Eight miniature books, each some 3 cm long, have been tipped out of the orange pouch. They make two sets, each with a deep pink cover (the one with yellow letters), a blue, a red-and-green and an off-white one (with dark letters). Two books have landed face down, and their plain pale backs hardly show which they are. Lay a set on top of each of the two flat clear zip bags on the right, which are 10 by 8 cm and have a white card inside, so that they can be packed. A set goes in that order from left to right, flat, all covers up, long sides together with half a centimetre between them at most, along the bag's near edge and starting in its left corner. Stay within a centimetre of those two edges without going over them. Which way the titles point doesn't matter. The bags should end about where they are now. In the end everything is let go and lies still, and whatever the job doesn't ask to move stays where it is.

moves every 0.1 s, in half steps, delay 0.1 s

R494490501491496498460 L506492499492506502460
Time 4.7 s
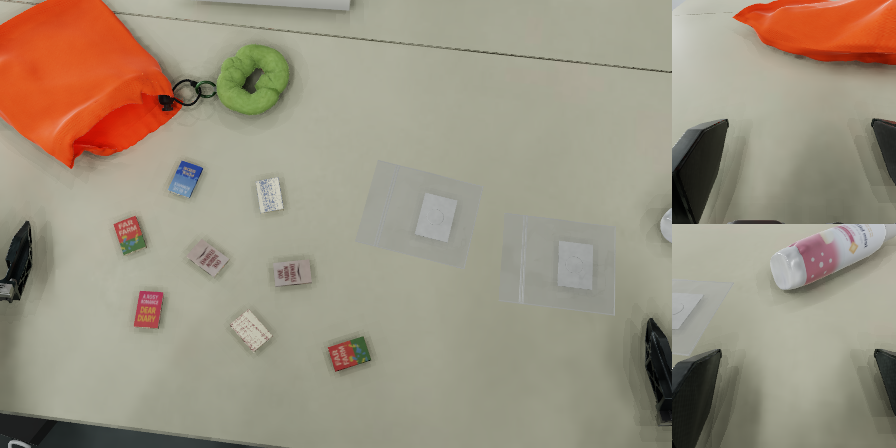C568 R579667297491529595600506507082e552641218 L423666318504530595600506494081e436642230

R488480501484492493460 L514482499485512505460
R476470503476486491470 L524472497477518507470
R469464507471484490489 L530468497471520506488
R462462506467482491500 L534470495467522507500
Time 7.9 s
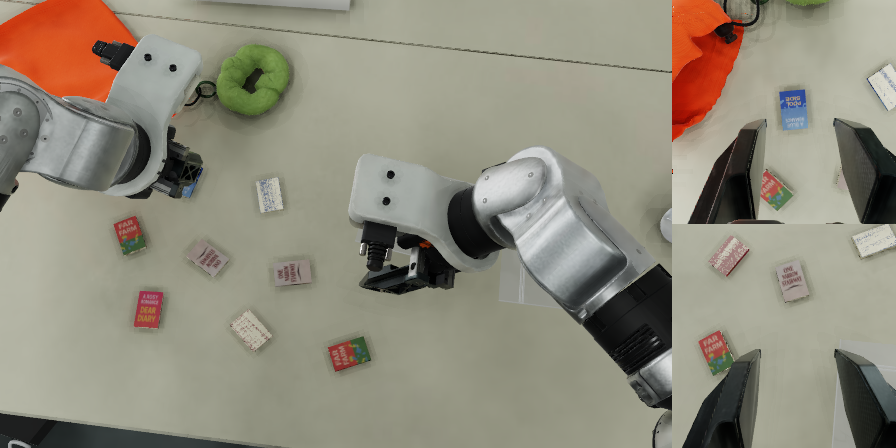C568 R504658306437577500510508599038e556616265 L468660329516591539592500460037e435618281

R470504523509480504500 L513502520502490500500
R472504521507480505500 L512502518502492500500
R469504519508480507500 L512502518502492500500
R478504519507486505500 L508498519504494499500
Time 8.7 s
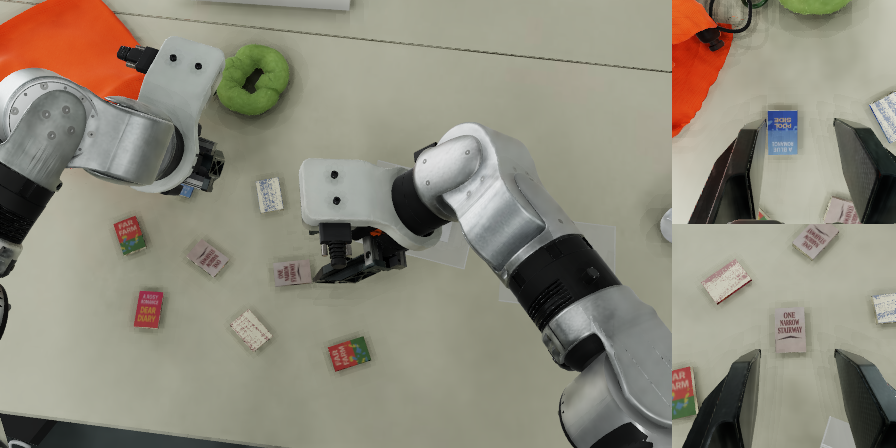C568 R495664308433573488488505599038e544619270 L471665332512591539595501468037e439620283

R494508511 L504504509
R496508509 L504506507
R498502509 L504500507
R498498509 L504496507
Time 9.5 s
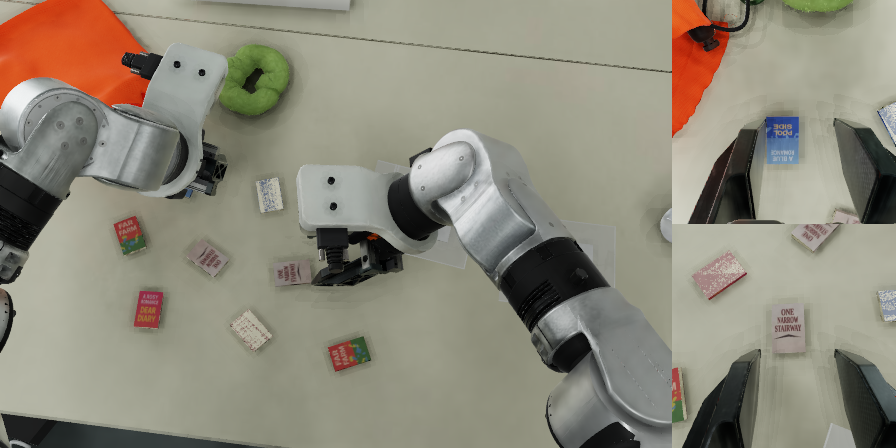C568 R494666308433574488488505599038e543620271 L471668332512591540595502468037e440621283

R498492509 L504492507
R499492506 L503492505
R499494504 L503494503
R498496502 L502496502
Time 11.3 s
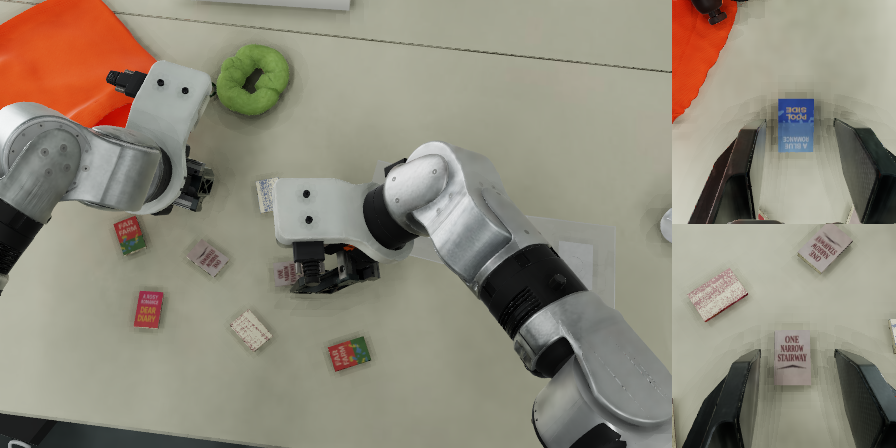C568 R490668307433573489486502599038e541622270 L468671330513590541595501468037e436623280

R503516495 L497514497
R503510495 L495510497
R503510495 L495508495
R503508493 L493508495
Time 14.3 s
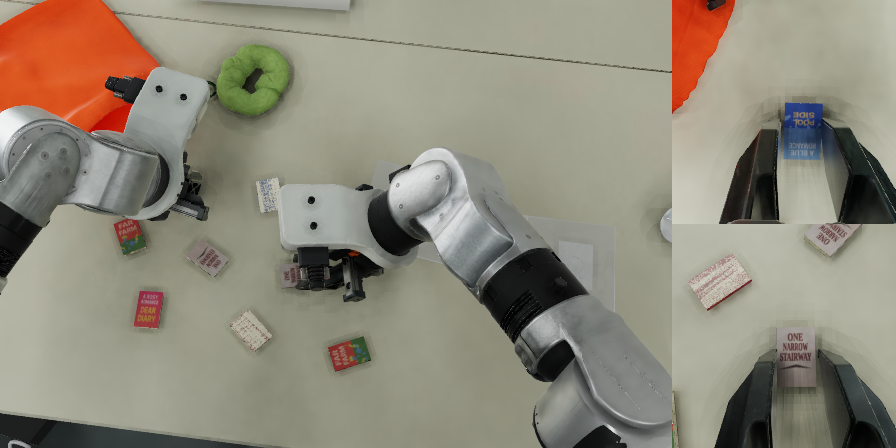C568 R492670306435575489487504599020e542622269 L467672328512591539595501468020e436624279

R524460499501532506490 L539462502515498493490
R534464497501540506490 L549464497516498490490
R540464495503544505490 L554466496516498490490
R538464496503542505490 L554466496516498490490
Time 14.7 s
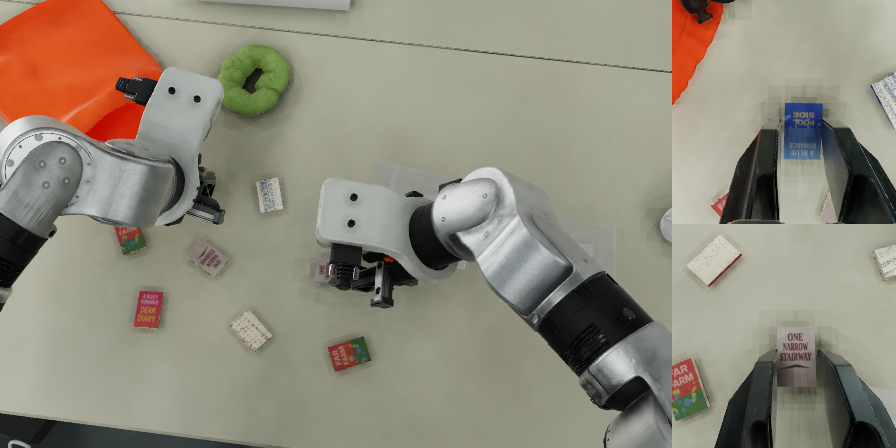C568 R500667306435576503509504599020e553621264 L472668327513589545595502469020e436626279

R540468497503542505490 L554470494514498491490e530534495
R545470500503544505490 L554474494514498491490e536536494
R548472502505544505490 L550476495513496493490
R548472502505544505490 L543476499514496497490
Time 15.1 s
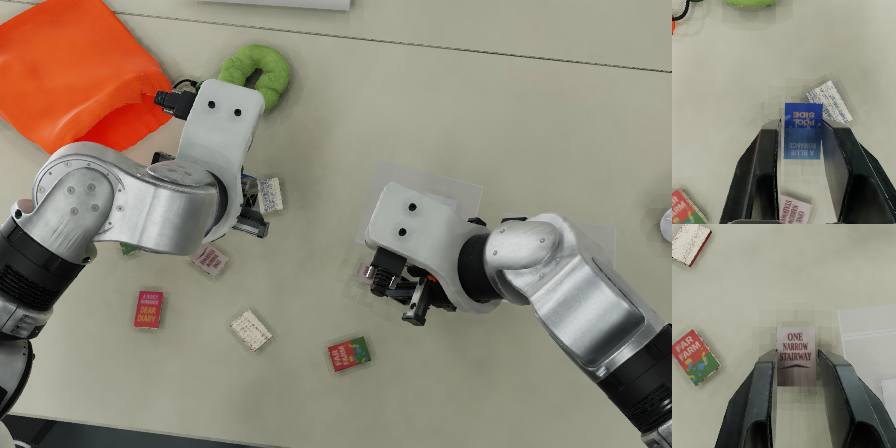C568 R511664305440576524540504591020e561622255 L482664325515584551595501470020e442631278

R548472504505544505490 L550480495509496496490
R550474505505544503490 L554484492505498497490
R552476505505546503490 L556484492
R556478504507546503490 L556486492
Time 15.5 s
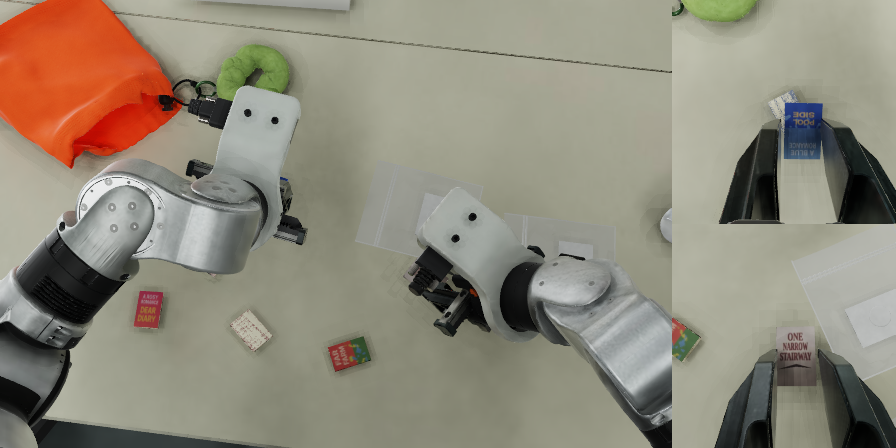C568 R521663304449576540565504576020e565624247 L490663324515583554596501472020e447634278

R556478504507546503490 L553488490500498498490
R559478506506546501490e497524466 L552490493498496500490
R558480504506546501490e493528469 L554492492496496501490
R560484503506546501490 L553494490494498501490
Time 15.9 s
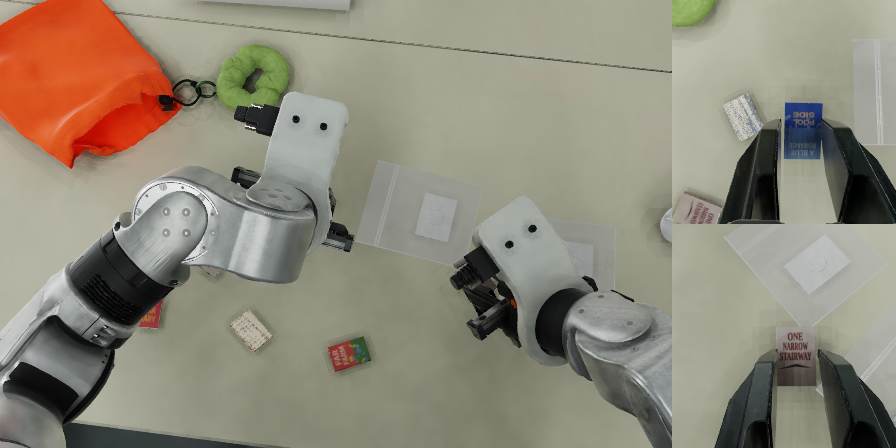C568 R531663304461576552582503557020e566627241 L498662322514583554596501474020e454634279

R562486505506546501490 L551496491492498502490
R560488503504546501490 L551498491490498502490
R562490503504546501490 L553500490488496503490
R561494499504546501490 L553500488488496503490
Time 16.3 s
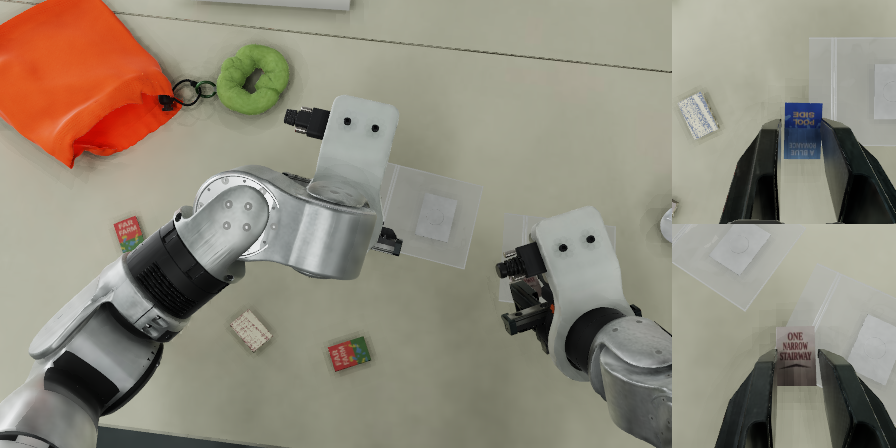C568 R542663304478576562595502531020e563632236 L506662320511587549597501475020e462633281

R541494499504530499490e503500485 L535500492492498502490
R537496500502526500490e507494486 L531504493494500499490
R533500501502526502490 L534504495494500499490
R527504500503528505490 L536502496494500499490e542494495
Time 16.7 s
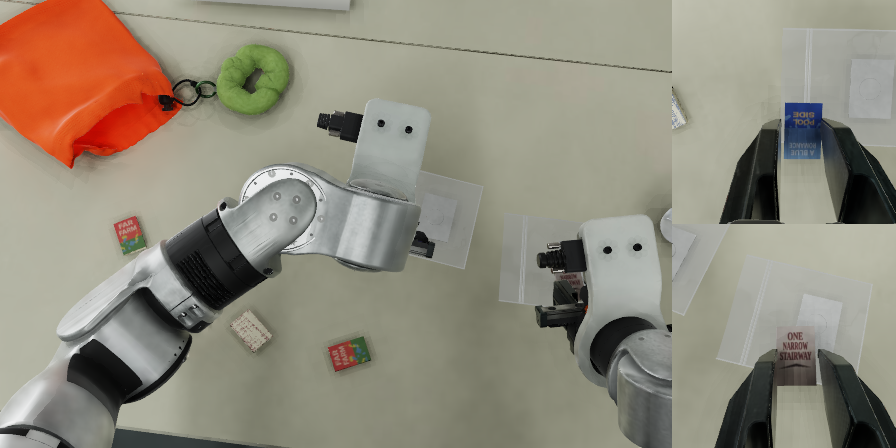C568 R550663303493576565599500511020e562634234 L511664318508590543597502477020e467630282

R523498501505520503490 L524498499e533498493
R519498502504516501490e504496491 L513498503
R517502502502514502490e507496492 L505502505
R515504503502514502490 L509504502
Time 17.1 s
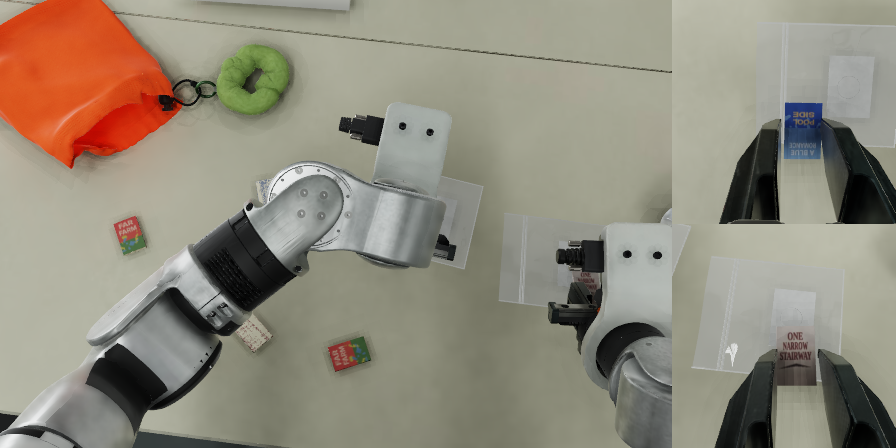C568 R555664303501575566600500499020e561635232 L514666318508591540598501478020e471630281

R513506501502514502490 L512504499
R512506499502514502490 L512504499e514506491
R515504501502514502490 L512504499e516508488
R515500503502512502490 L511500502
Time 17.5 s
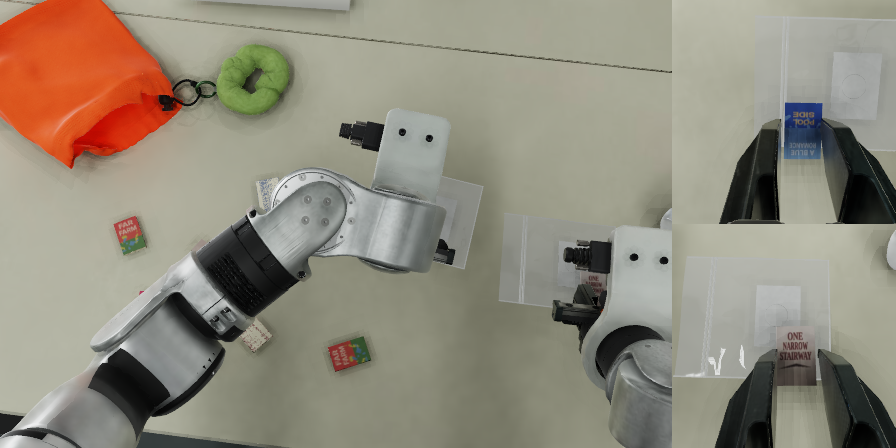C568 R557666303505575566600501491020e561636232 L515668317508591540598501478020e472631281

R511498502502508500490 L507494505
R506496501 L510492500
R502494502 L510492500
R500494502 L510492500
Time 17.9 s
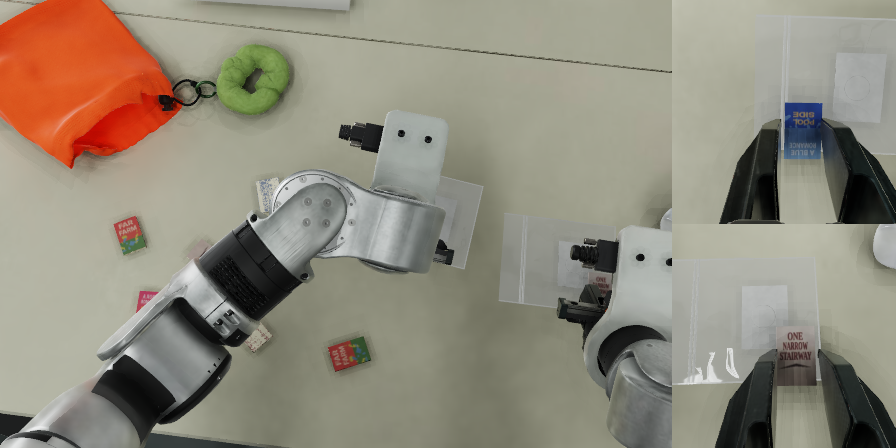C568 R558667303509575565599500487020e560636232 L514669318507591540598502478020e473632280

R500494502 L512492499
R500494502 L510492500
R498494502 L507492503
R498496502 L504492501
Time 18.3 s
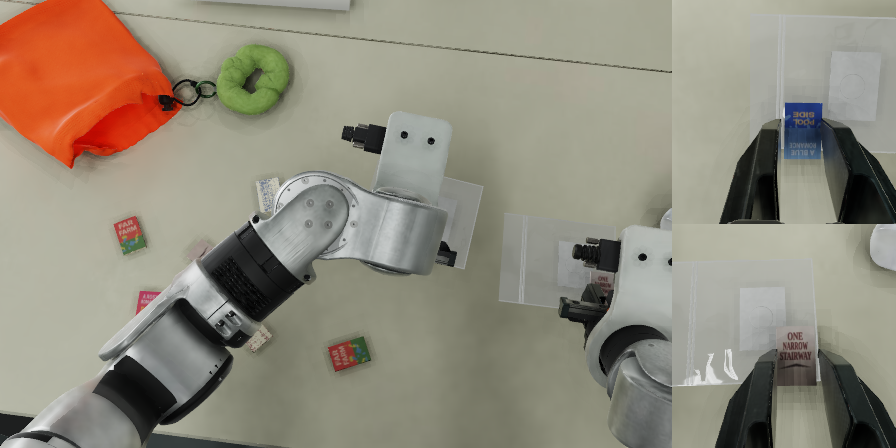C568 R558666303509575566599501486020e560636232 L515668317508591541597501478020e473632279

L504496501
hold
hold
hold
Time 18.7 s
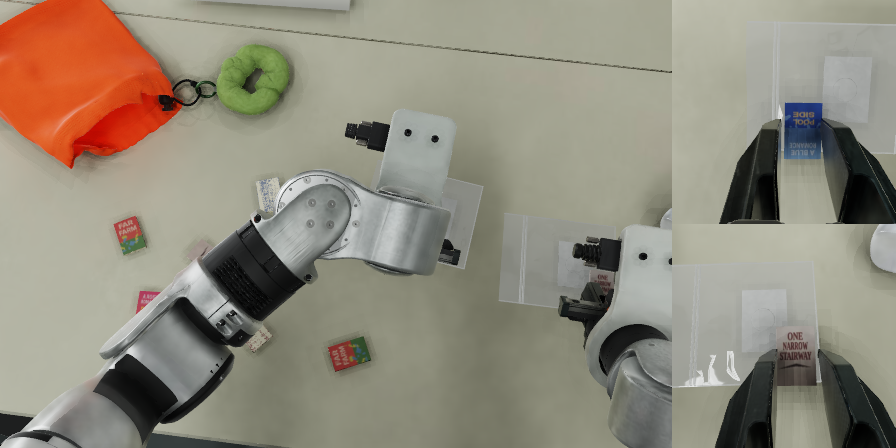C568 R558666303508575566599501486020e560636231 L516668318509591541597501477020e473632280

hold
R502504502500498500490 L500506502
R505510505500496500490 L505510503
R508516507500494500490 L505512505500502500490
R509514502 L503508503
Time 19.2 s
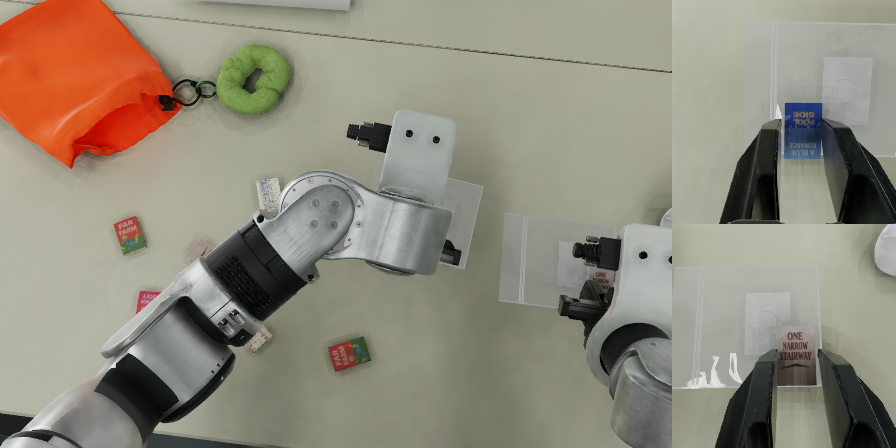C568 R558666304506574567599502488019e560636231 L516669318509591541597501477020e473631280

R506514501 L500508502
R504516499 L498510502
R506514499 L498510500
R504508499 L498506500
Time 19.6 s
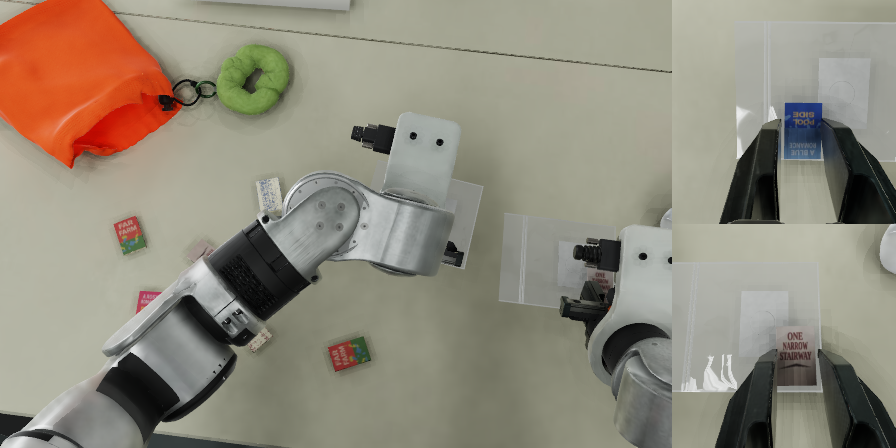C568 R559668304505574567599502490019e561636231 L517670318510591541597501476020e474631280

R503506497 L496504501
R503506497 L496504499
R503504497 L496504499
R504504499 L496504499
R502504500 L498502498
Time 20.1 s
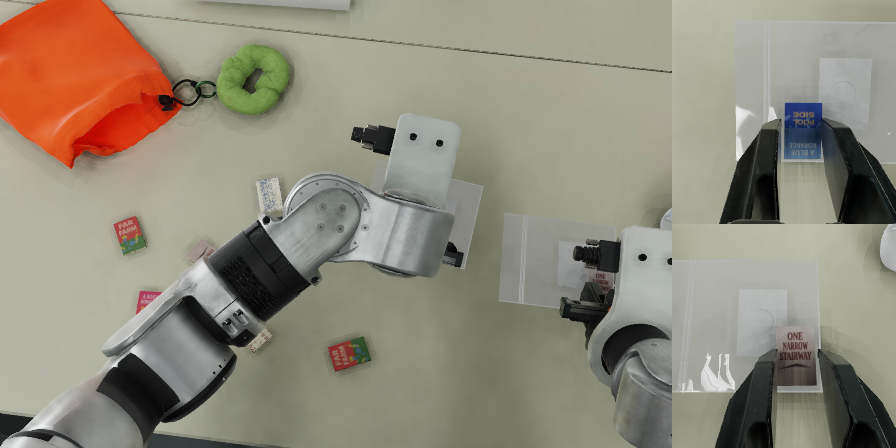C568 R559668304506574567599502490019e561636231 L517670318510591541597501476020e474631280

R502504500
hold
hold
hold
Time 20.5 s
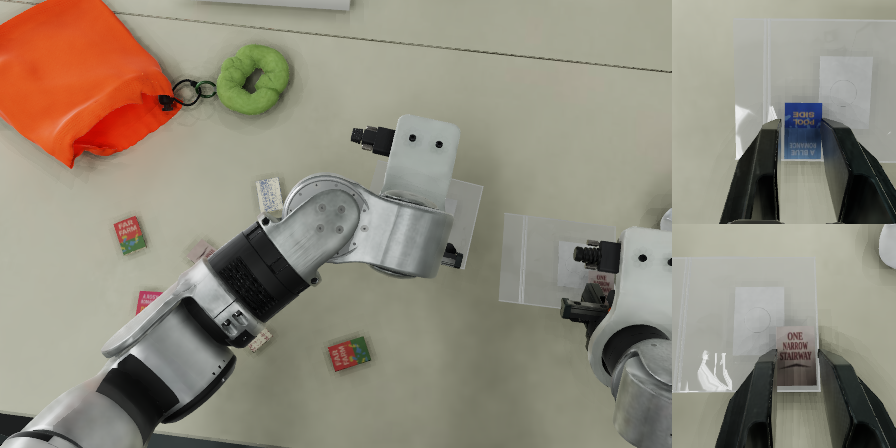C568 R559669304506575566599501489019e561636231 L517670318510591541597501476020e473631280

hold
R500498500500500500514 L500500502500500500514
R500498500500500500512 L500498502500500500511
R500484500500500500508 L500486500500500500507
R498472500 L500472500
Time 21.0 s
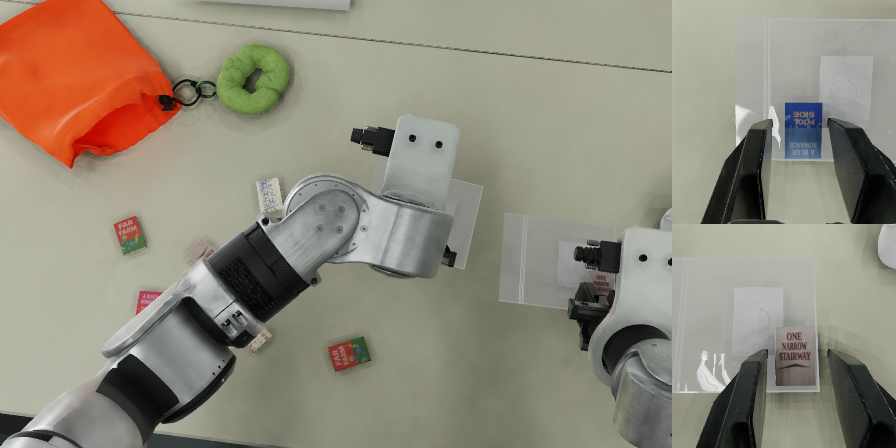C568 R559669304507575566599501489030e561636231 L517670318509591541597501476030e473632280

R472462494500494500500 L489464498505506497500
R450460488498488500500 L479462496511514494500
R427466483497482503517 L463468492515520493517
R418474479497480503517 L457472489516522490517e448530485
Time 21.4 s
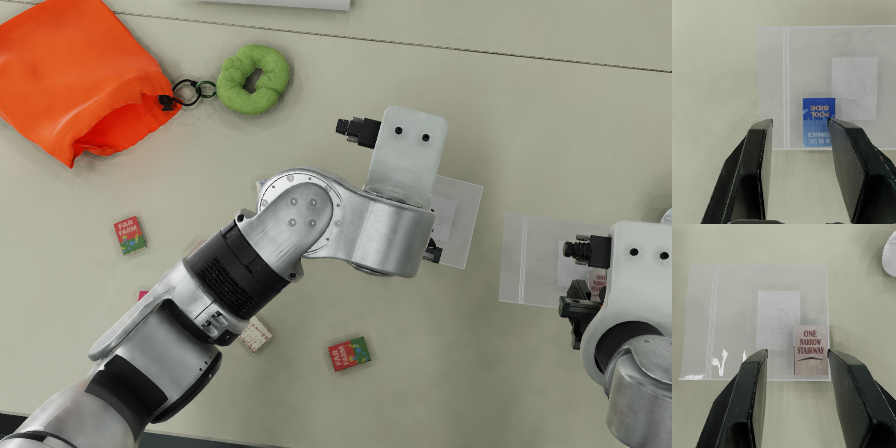C568 R555664303505575565600500492034e560636233 L513666318512589544596501473034e470633279

R420482479496480501509e504496507 L458476487514520491509e448524485
R418488479496478501500e508492507 L454478488514520491500
R411494479497478503500 L446484487516522490500
R411496479497480505500 L448488485514522491500
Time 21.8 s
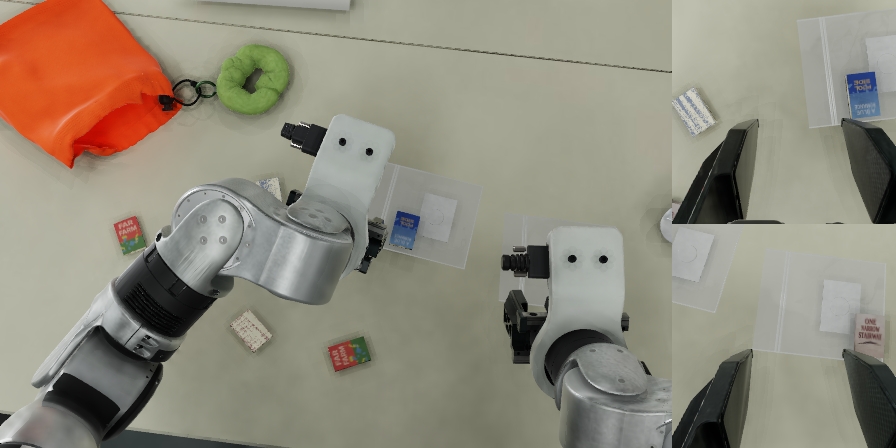C568 R542661300499577564600499503047e560636235 L503663317520584550593501462046e459637277

R413498476497480503500 L448490487514520489500e416498480
R413502476494480501500 L444492488512518489500e410492475
R415504476494480501500e497496523 L442496488512514491500
R417508475494480501500e499494525 L448500487510514492500
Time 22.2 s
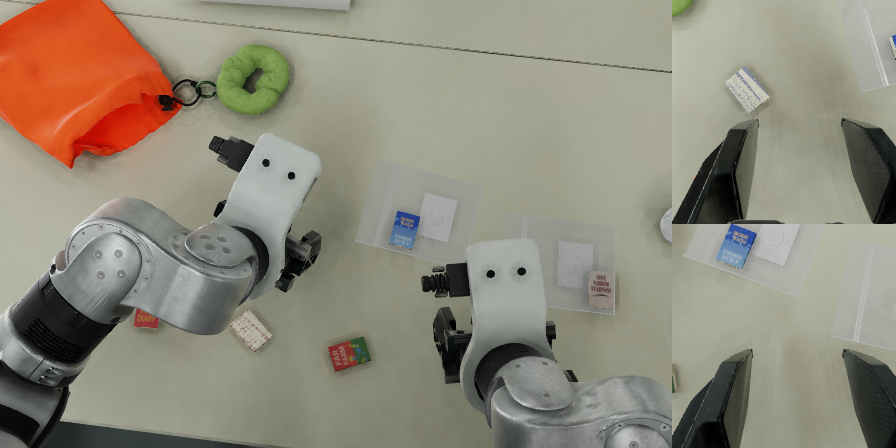C568 R528660297492578562599500513047e557638238 L491663314529579554588500452046e444638272

R418512473494482501500 L439502493511510494500
R421514474495482503500 L440504497509508496500
R449510483496488501500 L458498503508504498500e450480470
R462512488498490500500e499494515 L468502505508502498500e460478476
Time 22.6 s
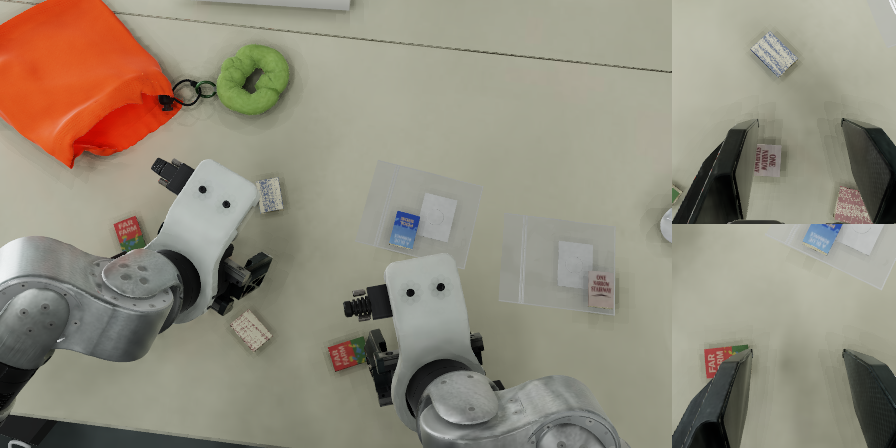C568 R514662293485579559597501524047e555638242 L482664312536576555584500446046e433637264

R467514489498490500500e503492514 L474510502
R465516489498492500500 L475516497
R467514489498492502500 L476510503503500497500
R476512493498494500500 L478508503
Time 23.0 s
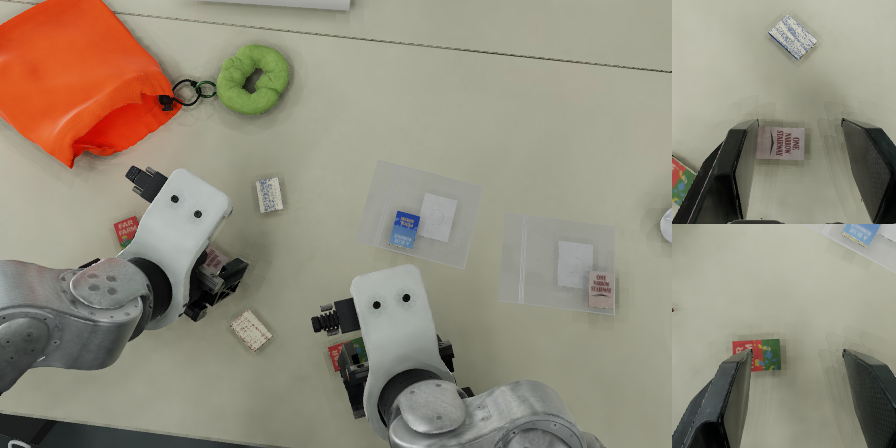C568 R509664291482580557596501528047e554638244 L477666311538574555583499444046e428634260

R481510496 L479506505
R480510494498494500500 L480504504
R483508496e500496510 L480506504
R483508496500494500500e500494510 L480506504504498501500
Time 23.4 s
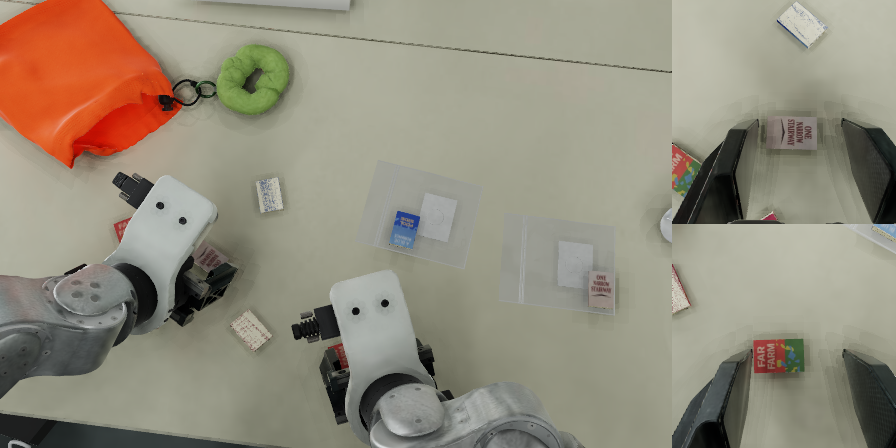C568 R506666291481581556595501531047e552639245 L475668310539574555582499443046e425633257

R484506493 L482504504
R489504494 L487502505
R491502498 L492502502
R493500497 L492502502
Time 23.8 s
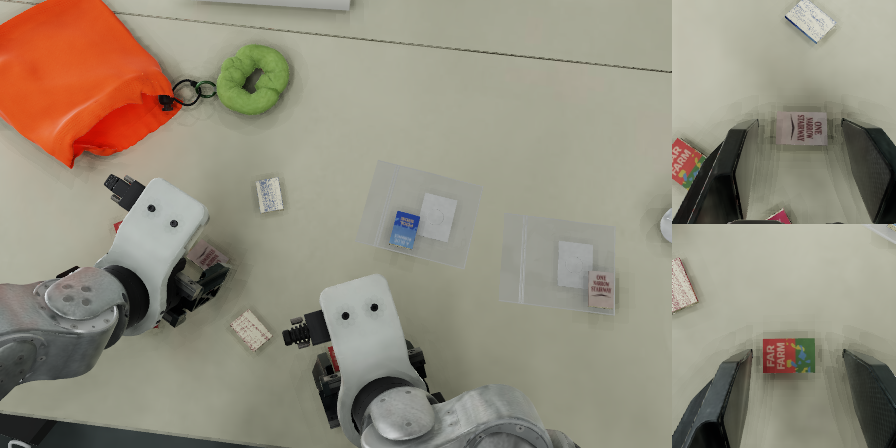C568 R505667290480581556595501532047e552639246 L474668311539573557582500443046e424633255

R496500499 L492502502
R496500499 L492502502
R495500497 L492502502
R496500499 L494502501
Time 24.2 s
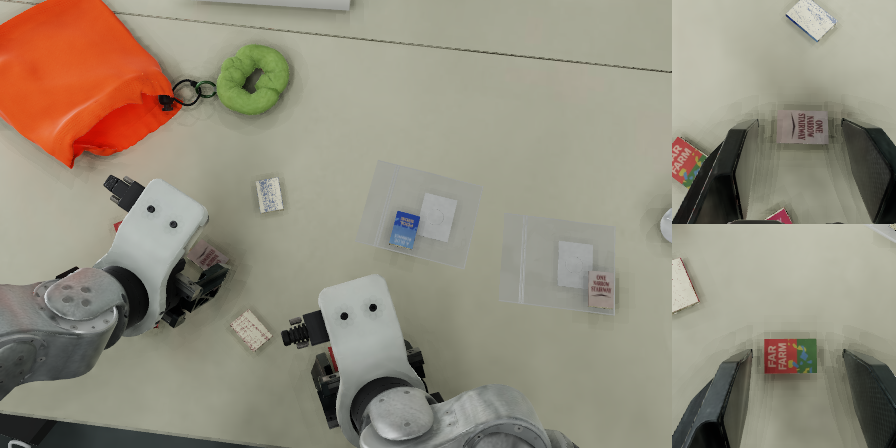C568 R504667290480581556595501532047e552639246 L473668311539573557582500443046e424633255

L497500503
hold
hold
hold
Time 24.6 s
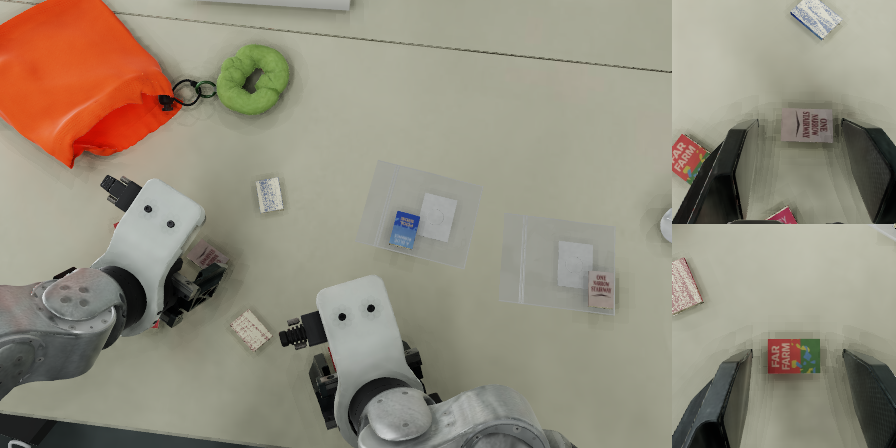C568 R504667290480581556594501533047e552639246 L473668311538573557583501444046e424633255

hold
R500506498 L502506498500502498500
R500512498 L503510497
R499516496 L503516497500504500500
R499516496 L505520495
R499516496 L505518493498504500500
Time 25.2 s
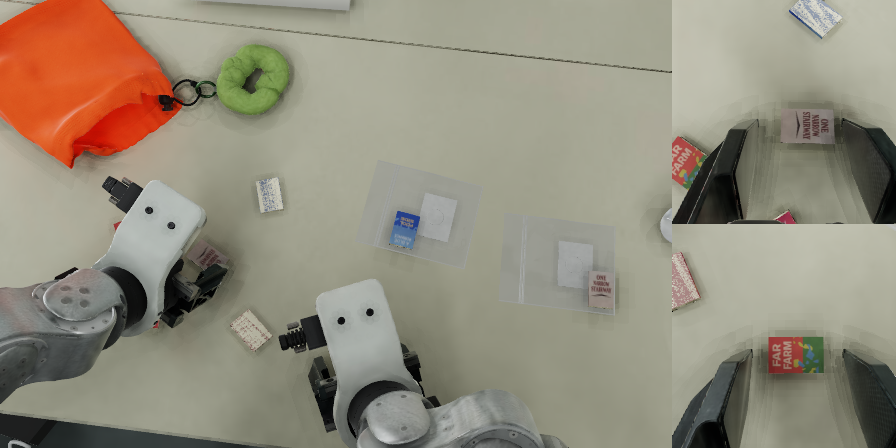C568 R504669290479581556594501533047e552639245 L473670311539572557582500443046e424633255

R500510498 L503512495
R500504500 L503508495
R500502500500500500475 L501504496500502500476
R500502498500500500475 L502502498500502500476
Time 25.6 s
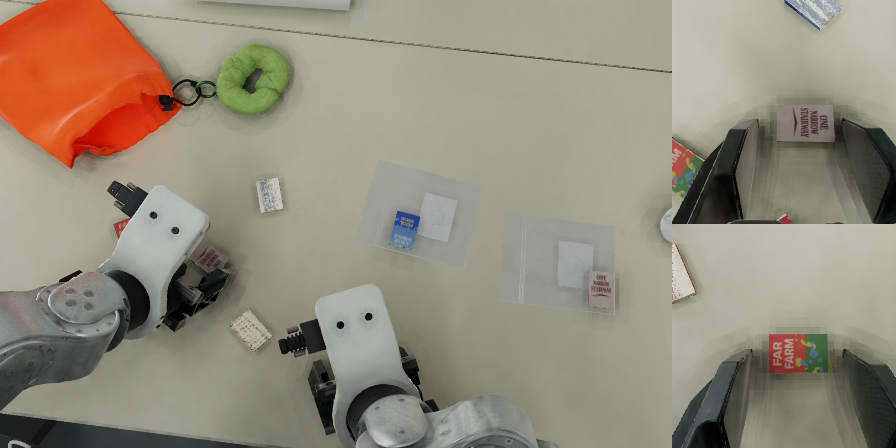C568 R504670289480581556594501533041e552640244 L473671311540573556582500442041e424633254

R500502498500500500487 L502502498500500500487
R500502498498500500492 L501504496498500500492
R500502498498500500492 L501502496500500500492
R500502498498500500492 L501502496498502500492
L502502498
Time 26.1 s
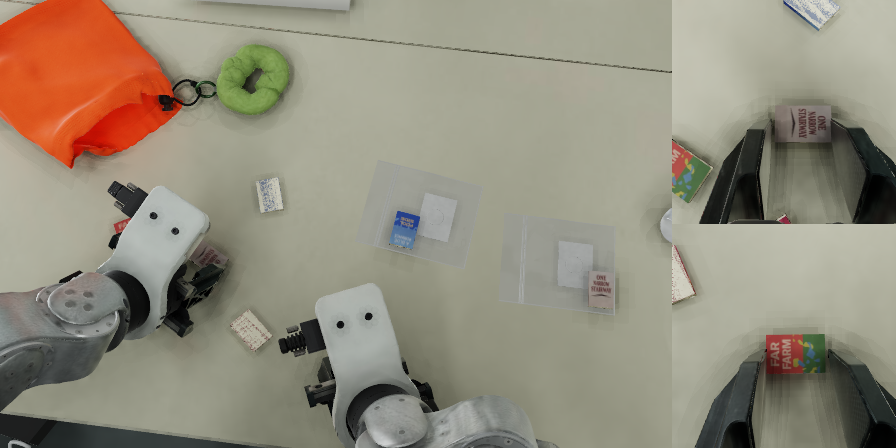C568 R504670290480580556595501532031e552640244 L474671311540572556581500442031e424633254

L502504498
hold
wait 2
R500486498 L500488498
R500472498 L500474498
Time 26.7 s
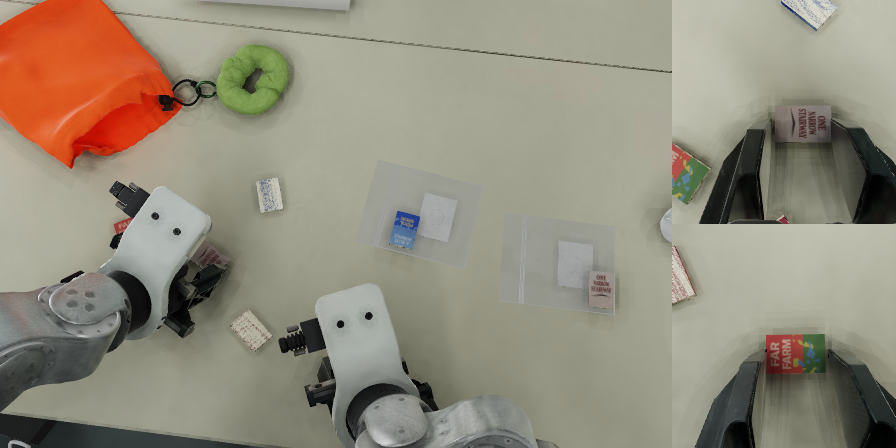C568 R504670289480581556595502532031e552640244 L474671310540573556581500441031e424633255

R505464503500490500490 L514464499500510500490
R510462506502482502490 L528458508505520497490
R523464509502474502490 L549462508503532497490
R527464510503470503490 L562470503502540498490
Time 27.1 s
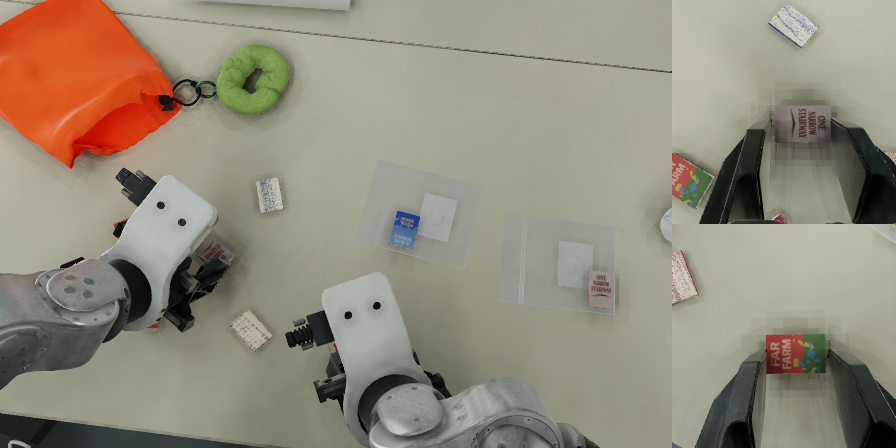C568 R506666290477582553593501538031e555636247 L477666310544573552576500435031e424631259

R534464513502466502490 L566478502500542500490
R534466513503466503490e546442504 L564486502500542502490
R538470516502466502490e541446499 L566490504500542502490
R544474521504468501490 L568494503500542500490
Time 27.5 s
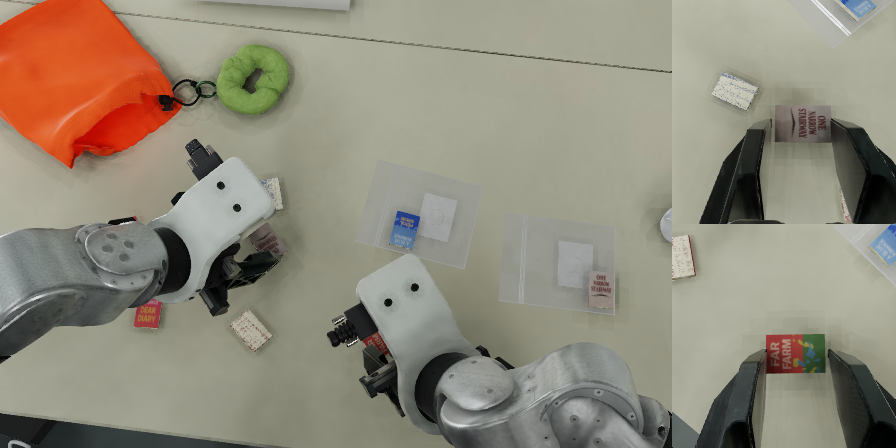C568 R512661291464582545581503558031e563627247 L491662310558573536552500415031e429627270

R546476525506468501490 L571494505500542500490
R553476527506470499490 L571494507502542500490
R556476531507470496490 L571496507502542500490
R556478531507470496490 L569498507502542498490
